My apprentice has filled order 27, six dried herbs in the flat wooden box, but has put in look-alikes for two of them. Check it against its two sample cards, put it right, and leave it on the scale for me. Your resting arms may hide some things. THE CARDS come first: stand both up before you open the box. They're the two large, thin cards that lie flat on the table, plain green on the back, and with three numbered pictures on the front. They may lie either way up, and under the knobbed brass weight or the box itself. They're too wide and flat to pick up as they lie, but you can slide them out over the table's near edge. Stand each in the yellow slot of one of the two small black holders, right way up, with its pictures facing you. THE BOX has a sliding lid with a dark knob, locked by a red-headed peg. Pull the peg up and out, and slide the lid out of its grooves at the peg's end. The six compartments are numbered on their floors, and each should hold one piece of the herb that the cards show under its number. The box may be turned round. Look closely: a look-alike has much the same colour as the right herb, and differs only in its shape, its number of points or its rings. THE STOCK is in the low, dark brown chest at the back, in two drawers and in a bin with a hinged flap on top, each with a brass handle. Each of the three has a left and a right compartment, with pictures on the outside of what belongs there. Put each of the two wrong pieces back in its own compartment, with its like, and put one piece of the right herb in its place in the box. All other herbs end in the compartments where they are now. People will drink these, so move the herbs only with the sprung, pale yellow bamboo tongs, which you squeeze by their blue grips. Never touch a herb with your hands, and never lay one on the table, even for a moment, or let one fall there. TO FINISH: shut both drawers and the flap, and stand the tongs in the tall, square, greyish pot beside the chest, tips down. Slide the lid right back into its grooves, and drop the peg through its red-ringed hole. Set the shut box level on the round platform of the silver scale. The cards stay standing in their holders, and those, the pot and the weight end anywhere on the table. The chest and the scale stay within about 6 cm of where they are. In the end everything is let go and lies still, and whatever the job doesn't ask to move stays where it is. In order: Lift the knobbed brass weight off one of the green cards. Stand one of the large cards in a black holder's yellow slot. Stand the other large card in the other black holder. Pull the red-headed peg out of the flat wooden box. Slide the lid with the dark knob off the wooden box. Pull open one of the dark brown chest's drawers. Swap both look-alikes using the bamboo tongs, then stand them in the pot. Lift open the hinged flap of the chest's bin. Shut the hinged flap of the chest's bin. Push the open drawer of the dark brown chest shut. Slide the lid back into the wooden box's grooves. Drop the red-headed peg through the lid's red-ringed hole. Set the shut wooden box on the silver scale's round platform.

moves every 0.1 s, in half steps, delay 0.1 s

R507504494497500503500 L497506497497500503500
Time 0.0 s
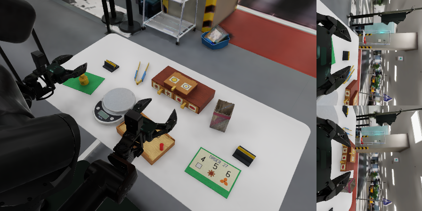C550 R508665390552500585585501448095e432646262 L416673465560506580580498440095e340646337

R512510491493500504500 L494510491491500506500
R538524472481502513500e544496460 L484528475477496516491e440474498
R557540455468502522500e566494449 L475542465467494525491e420466503
R574540442458502523493 L476550446459500533483
R589548435453504528493 L471556441453498536487
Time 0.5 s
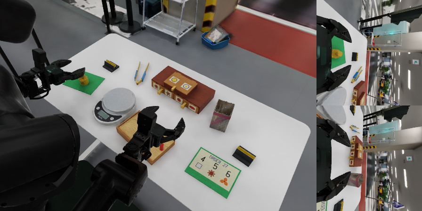C550 R518676382551530581584502446094e443646258 L411684458553537576583497444085e331643339

R601542432453504528490e610510510 L469544450459496533485
R604540431455504528493e633510529 L473534459464496528490e480504552
R609540432453504526493 L485516481478498518493e477502555
R605544435451506529495 L489504497490500511500
R596534447461506524494 L496502499
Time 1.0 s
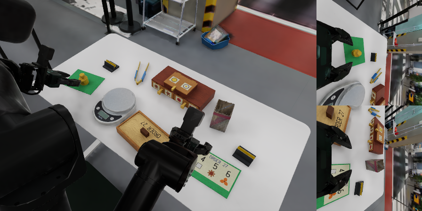C550 R541693362537576554582501443082e469646264 L405694448540567562584499446069e326642345

R582528457468504520500 L499498504
R551520473477502516500 Le479490515
R529510491488500509500 Le474488519
R507506502e525486502 L496502499
R500502500e511492495 L499504496
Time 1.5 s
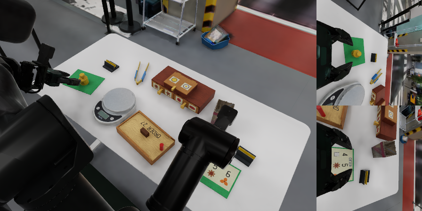C550 R553698355528588539581500441079e488642275 L405693449540567563585499447069e324641348

hold
hold
hold
hold
hold
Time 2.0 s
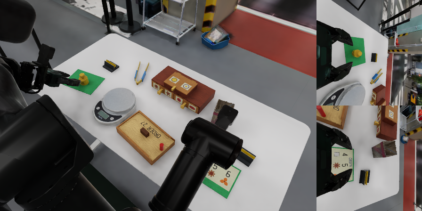C550 R553697355528588539581500441079e489642274 L405693449540567562585499447069e324641348

hold
hold
R505508505 L503504503
R509516512 L504508507
R518540522 L512518522
R527558533 L518526533e504508540
